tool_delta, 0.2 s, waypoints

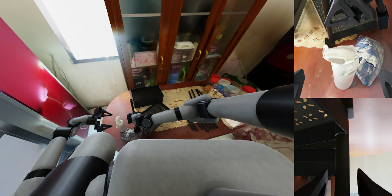R -104 572 364, -19 71 68, -96 0 -27, 34. L -255 518 288, 83 50 25, 29 0 -96, 89. Base. Camera 691, 0 72 70, 100 0 0

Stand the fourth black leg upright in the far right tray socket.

R510504488499501499503 L500500500500500500500 B500500500
